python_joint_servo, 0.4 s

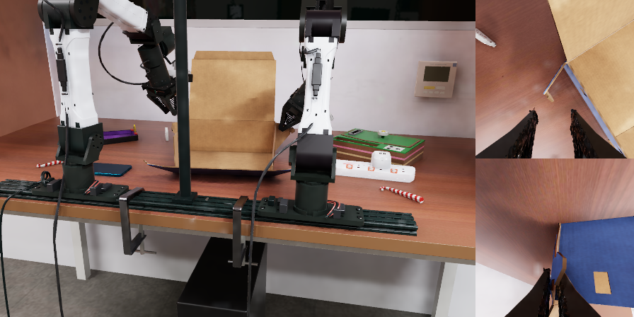R joints 2 117 88 -51 -32 101, 421 -151 87, 14 53 -83, -99 14 -8, 4. L joints -12 91 69 -48 5 16, 348 167 135, 33 -16 -93, -46 -89 -1, 29. Camera -749 -257 367, 93 19 -31, 20 -98 1
right.servo_j([0.028, 2.041, 1.537, -0.884, -0.555, 1.765])
right.gripper.move(0.004)
left.servo_j([-0.202, 1.580, 1.211, -0.845, 0.094, 0.277])
left.gripper.move(0.029)

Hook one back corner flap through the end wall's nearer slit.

right.servo_j([0.026, 2.044, 1.541, -0.879, -0.543, 1.786])
right.gripper.move(0.000)
left.servo_j([-0.311, 1.457, 1.097, -0.753, -0.104, -0.186])
left.gripper.move(0.030)
